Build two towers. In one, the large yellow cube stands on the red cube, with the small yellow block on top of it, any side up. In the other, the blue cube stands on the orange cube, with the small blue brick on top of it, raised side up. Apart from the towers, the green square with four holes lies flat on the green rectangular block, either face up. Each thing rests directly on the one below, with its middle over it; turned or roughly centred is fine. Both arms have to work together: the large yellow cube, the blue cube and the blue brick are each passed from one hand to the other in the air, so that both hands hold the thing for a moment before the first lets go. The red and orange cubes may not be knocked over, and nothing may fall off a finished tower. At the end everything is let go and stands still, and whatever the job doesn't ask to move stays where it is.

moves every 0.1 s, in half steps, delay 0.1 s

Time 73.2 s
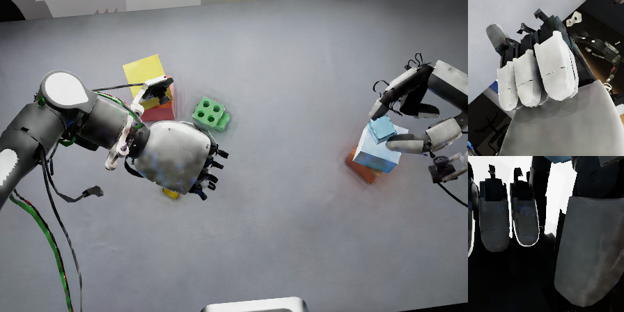C575 R555695313411476462539499408028 L482722309494597475590494457055

R518530505 L499514510502512506500
R512530503 L501510508502508504500
R510522503 L504508506500506502500
R510518505 L502506506500506502500
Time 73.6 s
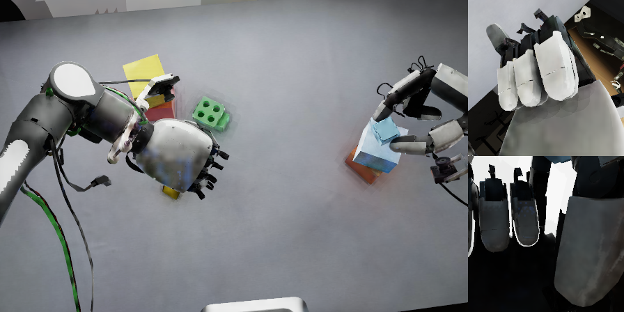C575 R558700314411476462539499408028 L482724310490597476587497451056

R508516503 L502506506502506504500
R508514503 L502506506502506502500
R508514503 L502504504502506502500
R508514503 L500506504
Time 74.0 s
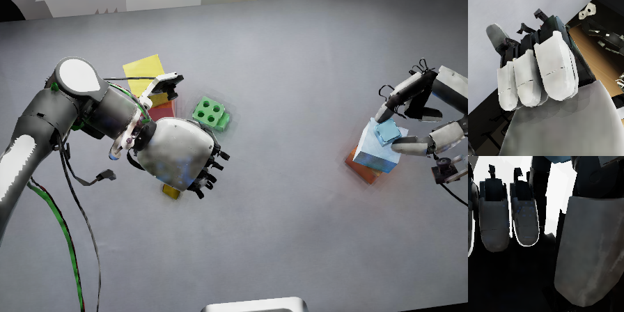C575 R559703314411476462539499408028 L482726311487597477585499448056

R504508502 L502502502
hold
hold
hold
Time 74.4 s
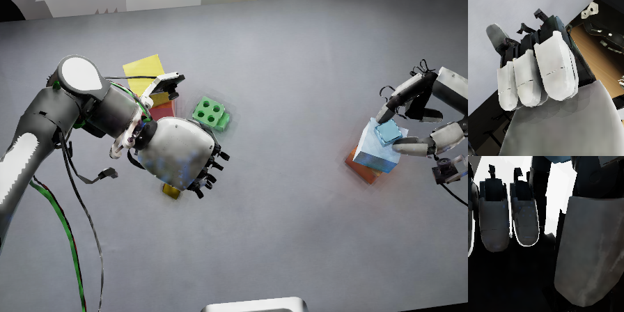C575 R560704314411476462539499408028 L481726312486597478585500447056

R502518502 L489512483
R502538504 L477522464
R500538502 L469536460
R498526498 L468542468
R500512500 L478538478
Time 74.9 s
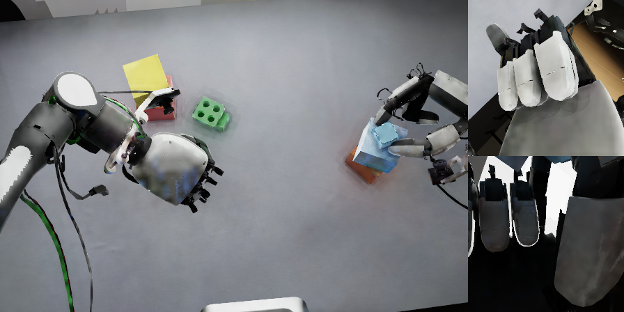C575 R560709315411476462539499408028 L479730307487597478584500446056

R502506502 L485532481
L491518489
R500502500500500502531 L494516496
R500502498500500502531 L496516498
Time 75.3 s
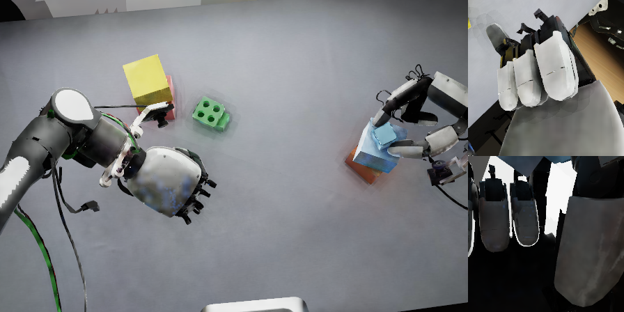C575 R560710315411476462539499408029 L476736304486597478584500447056

R500502498500500500524 L496518500
R500502500500500500514 L496520498
R500500500500500500509 L498514500
R500502500500500500507 L500514500500500500491
